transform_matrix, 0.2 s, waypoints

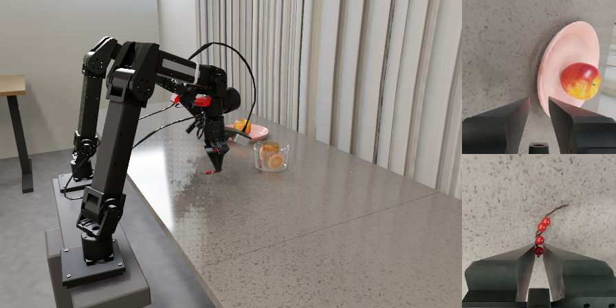R 339 -81 53, 7 -4 -100, 22 98 -3, 9. L 479 284 53, 66 5 -75, 75 5 66, 23. Camera -31 -1004 457, 38 86 -34, 91 -41 0
right matrix: -0.974 0.215 0.073 0.339 0.213 0.976 -0.043 -0.081 -0.080 -0.027 -0.996 0.053; gripper: 0.009
left matrix: -0.075 0.749 0.659 0.479 0.997 0.052 0.054 0.284 0.006 0.661 -0.751 0.053; gripper: 0.023

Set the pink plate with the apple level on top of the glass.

right matrix: -0.962 0.135 0.237 0.356 0.119 0.990 -0.080 -0.074 -0.246 -0.049 -0.968 0.075; gripper: 0.000
left gripper: 0.024
